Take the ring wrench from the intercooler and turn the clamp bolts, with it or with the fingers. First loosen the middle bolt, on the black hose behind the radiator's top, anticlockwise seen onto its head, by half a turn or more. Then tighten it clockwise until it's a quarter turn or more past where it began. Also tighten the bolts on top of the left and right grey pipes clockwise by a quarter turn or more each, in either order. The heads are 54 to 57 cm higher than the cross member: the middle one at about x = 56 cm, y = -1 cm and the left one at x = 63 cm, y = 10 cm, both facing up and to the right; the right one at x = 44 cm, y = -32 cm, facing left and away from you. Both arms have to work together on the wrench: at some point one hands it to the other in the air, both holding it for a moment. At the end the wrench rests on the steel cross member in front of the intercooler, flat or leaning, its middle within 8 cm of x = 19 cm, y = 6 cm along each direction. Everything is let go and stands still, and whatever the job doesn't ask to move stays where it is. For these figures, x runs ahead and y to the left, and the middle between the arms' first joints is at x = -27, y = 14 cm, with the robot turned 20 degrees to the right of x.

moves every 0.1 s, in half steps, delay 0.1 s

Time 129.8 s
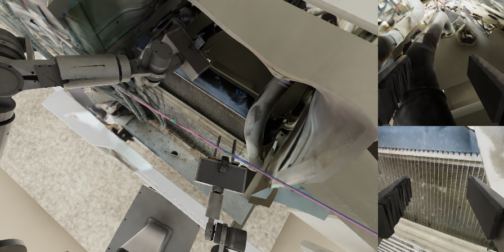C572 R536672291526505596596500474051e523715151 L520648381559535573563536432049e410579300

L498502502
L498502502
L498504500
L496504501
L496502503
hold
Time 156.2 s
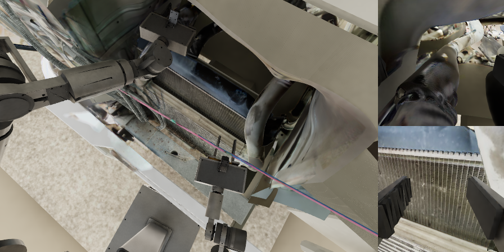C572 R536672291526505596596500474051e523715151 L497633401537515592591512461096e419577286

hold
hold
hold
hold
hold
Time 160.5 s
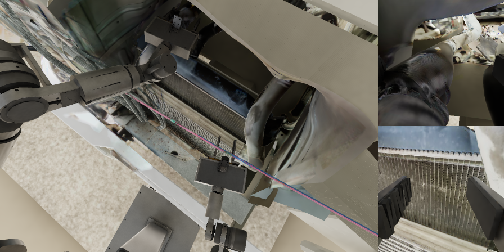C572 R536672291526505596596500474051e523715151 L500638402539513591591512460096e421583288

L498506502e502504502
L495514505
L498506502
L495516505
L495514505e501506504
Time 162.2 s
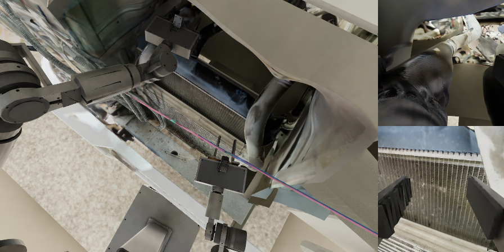C572 R536672291526505596596500474051e523715151 L500638402539513591591511460095e421583288

L498506502
L495520509e503510506
L498508502e502504500
L493522509e503512506
L498508502
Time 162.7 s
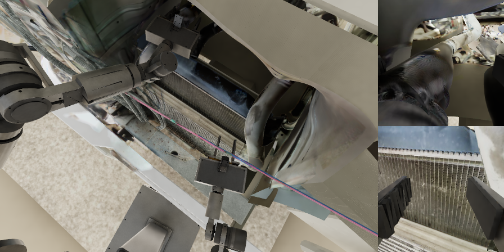C572 R536672291526505596596500474051e523715151 L501638403539513591591512460095e422584288

L493516505
L496506503
L491516506
L496508501
L498506500
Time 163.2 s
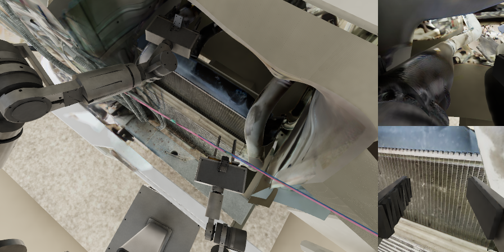C572 R536672291526505596596500474051e523715151 L501638403539513591591512460095e422584288

L498506500
L498506500
L498506500
L498506502e502504500
L501506506e504506499
L500514510e504512501
L499514508e505512503
L498506502
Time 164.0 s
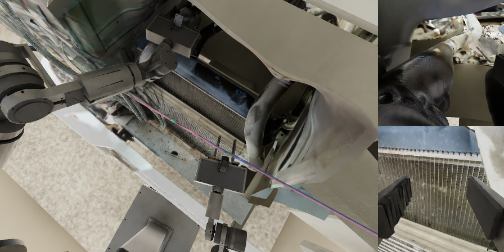C572 R536672291526505596596500474051e523715151 L501638404539513591591511460095e422585288

L492516503
L496506501
L491518506
L498506502
L489520508
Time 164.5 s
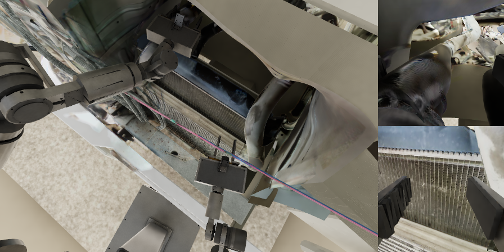C572 R536672291526505596596500474051e523715151 L502638403539513591591512459095e422584288

L496506503
L496506501
L500502498
hold
L498504500
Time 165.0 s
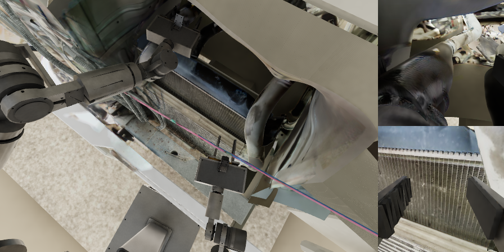C572 R536672291526505596596500474051e523715151 L501639404539513591591511460095e422585288

L498504500
L498494500e498496498
L500478502e494486499
L501472504e494486499
L500484502e498492498
hold
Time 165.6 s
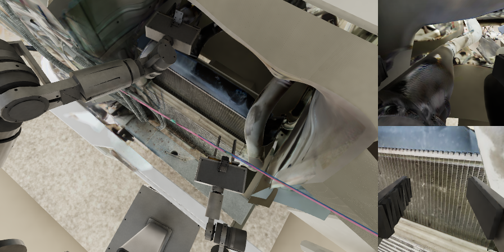C572 R536672291526505596596500474051e523715151 L501635404538514591591510460095e421582288

hold
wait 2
L490492479498500500500e494476487
L473476438494496503500e480434463
L470470428494496503500e477428457
L488482465e488466478
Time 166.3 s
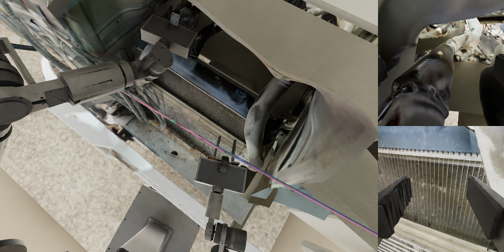C572 R536672291526505596596500474051e523715151 L497633396537517592592511461095e419576284

L497496494
hold
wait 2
R502490514503500506500e496496515
R504460548511500520500e494484552
R504418586520496537500e492468597
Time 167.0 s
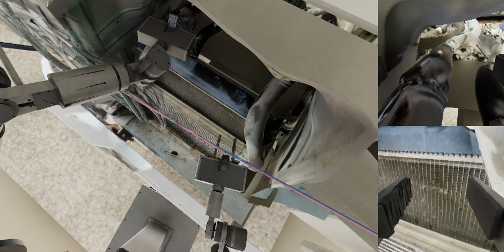C572 R536670293526504596596505474051e523713155 L496631393537517591592511461095e418572282

R502376611529492550500e491450627
R501346617534490559500e493432639
R496330608534486561500e492420633
R492332586532484556500e493416615
R491362558525486542500e494430584
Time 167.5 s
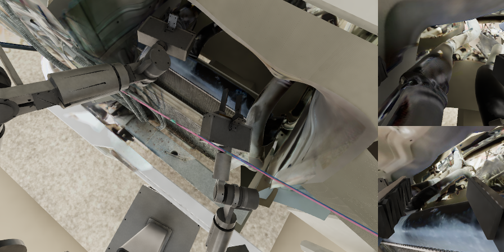C572 R536638319519490598585552489051e521700184 L496631393537517591592511461095e418572282

R491410534516490526500e496452551
R496464513506496509500e499480518
R500496502
hold
hold
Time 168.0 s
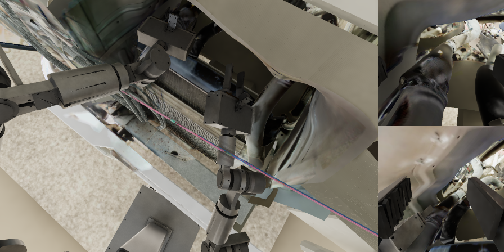C572 R535618328515481597572570502051e520689196 L496631393537517591592511461095e418572282

hold
R503502506497502496500e498496502
R509514519491506485500e502490510
R518526534485510470500e510486521
R530536546476516455500e515478530
R544542556468518444500e518470537
R554542556465518437500e523464543
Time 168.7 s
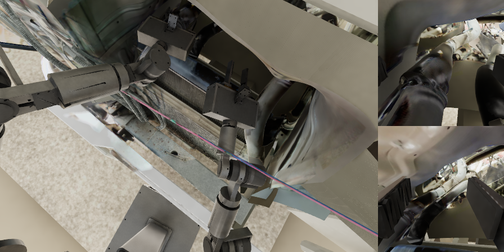C572 R540626337521492597588546485051e522685201 L496631393537517591592511461095e418572282

R566542554460520432500e525460542
R575542550456520428500e526454546
R580532540456518428500e528454544
R584524531454518433500e527452540
R585514522455516437500e525450538
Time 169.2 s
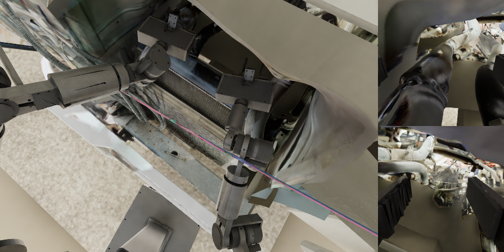C572 R559638350540511591589470465051e529674212 L496631393537517591592511461095e418572282

R579506513458514440500e524454533
R572502506461514448500e521458529
R559494500467510461500e516464522
R544492499475506472500e513472516
R524496500487504484500e508486509
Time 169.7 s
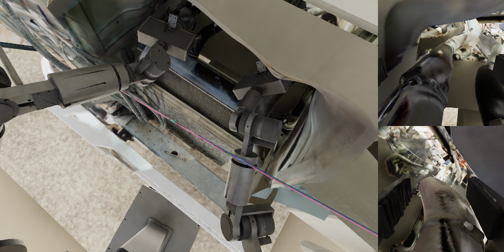C572 R578639352558519579558422476051e534663220 L496631393537517591592511461095e418572282

R508498501495502493500e503494504
hold
hold
hold
hold
R502500500500500500460
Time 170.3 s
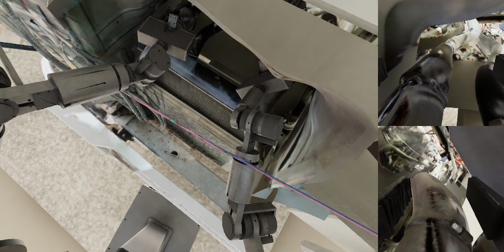C572 R581639352560519577553418479051e535661221 L496631393537517591592511461095e418572282

R504500499500500500460
R504500499500500500475
R504500499498502498486
R504500499
Re517504503
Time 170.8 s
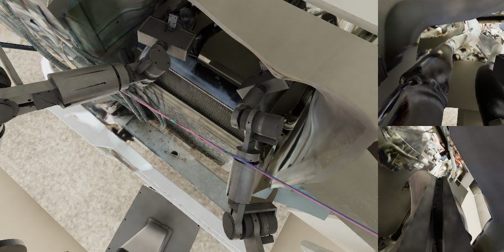C572 R581639352561520577552417480000e536661221 L496631393537517591592511461095e418572282

R504500499e519506503
R508498499
R504500499
hold
hold
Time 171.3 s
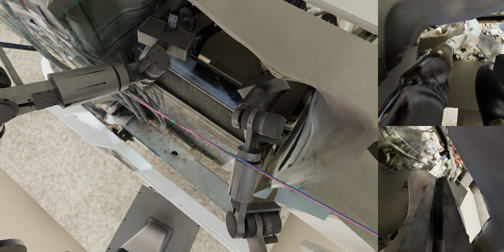C572 R582639352561520577552417479000e538661222 L496631393537517591592511461096e418572282

hold
hold
R502502498e494498499
R507504493498500498500e483502495
R507506493e483502495
R501506496e491502497
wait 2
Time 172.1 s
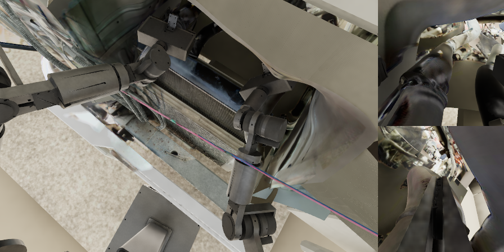C572 R583640351561520576552417480000e535662221 L496631393537517591592511461096e418572282

hold
hold
Re500498500
R502502500e500500500
R504502497e500502500
Re500500500
hold
hold
hold
hold
Re500498500
Re500500500
Re500500500
Re500500500
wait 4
Re500500500
R502502498e500500500
Re500502500
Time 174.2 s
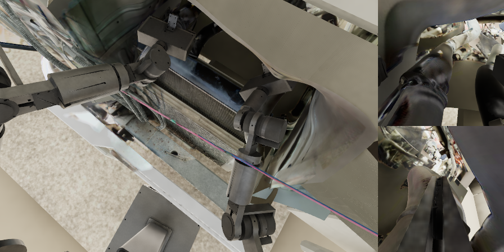C572 R583640350561520577552417480000e535663220 L496631393537517591592511461096e418572282

Re500500500
hold
hold
hold
hold
Re500498500
Re500500500
Re500500500
Re500500500
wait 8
R502500498e500500500
R501498496e500502500
R499498494e500504500
R503496491e500504498
hold
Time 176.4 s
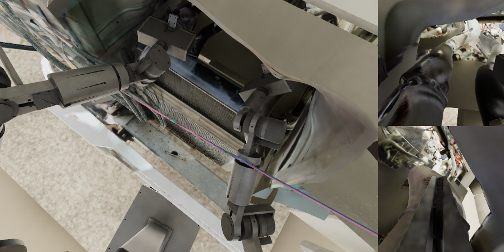C572 R583640350561520577552417481000e535663220 L496631393537517591592511461096e418572282

R507498493
R507498493
hold
R507500491
R507500491
